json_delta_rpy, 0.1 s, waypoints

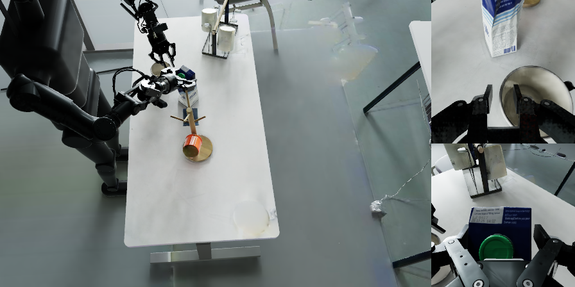R 471 64 167, 54 66 -52, 77 -64 0, 84. L 379 189 79, 35 -61 -71, -87 -49 0, 33. Camera 562 -919 1443, 1 46 -89, 100 -3 0

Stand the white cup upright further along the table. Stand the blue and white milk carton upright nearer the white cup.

{"right": {"position": {"x": -5.4, "y": -4.6, "z": 10.0}, "rotation": {"roll": -0.2, "pitch": -0.2, "yaw": -0.4}, "grip": 1.00}, "left": {"position": {"x": -5.0, "y": 5.0, "z": 10.0}, "rotation": {"roll": 0.0, "pitch": 0.0, "yaw": 0.4}, "grip": 0.45}}
